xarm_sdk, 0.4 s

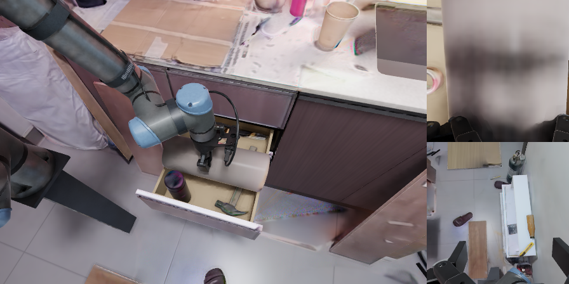R 264 -330 1011, 47 -1 -88, -1 -100 0, 88. L 471 504 196, 8 0 -100, 7 -100 0, 65. Camera 610 197 898, -19 46 -87, 95 30 -5
right.set_servo_cartesian([263.5, -330.0, 1011.1, 179.9, -27.8, -0.5])
right.set_gripper_position(850)
left.set_servo_cartesian([471.2, 503.8, 196.4, 179.9, -4.8, 3.8])
left.set_gripper_position(635)

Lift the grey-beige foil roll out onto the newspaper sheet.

left.set_servo_cartesian([470.5, 504.5, 213.8, 179.9, -4.8, 3.7])
left.set_gripper_position(252)
